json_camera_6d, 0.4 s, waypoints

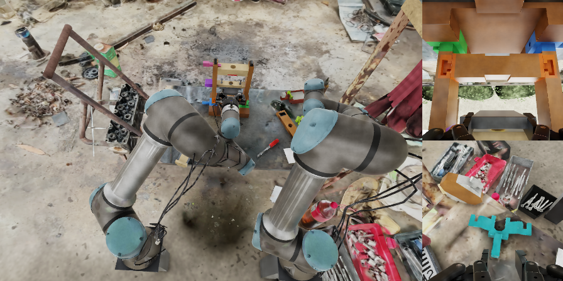R 487 25 1121, 24 81 54, -85 45 -29, 38. L 96 -243 1186, 5 -65 75, -100 -7 1, 67. Camera 1015, 2 -54 -84
{"right": {"position": [0.487, 0.025, 1.121], "rotation": [0.478, 0.387, -0.788, -0.845, 0.446, -0.294], "gripper": 0.038}, "left": {"position": [0.096, -0.243, 1.186], "rotation": [-0.044, 0.753, 0.657, -0.998, -0.068, 0.011], "gripper": 0.067}}

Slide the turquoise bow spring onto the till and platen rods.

{"right": {"position": [0.487, 0.025, 1.121], "rotation": [0.478, 0.387, -0.788, -0.845, 0.446, -0.294], "gripper": 0.037}, "left": {"position": [0.096, -0.245, 1.183], "rotation": [-0.044, 0.753, 0.657, -0.998, -0.068, 0.011], "gripper": 0.027}}
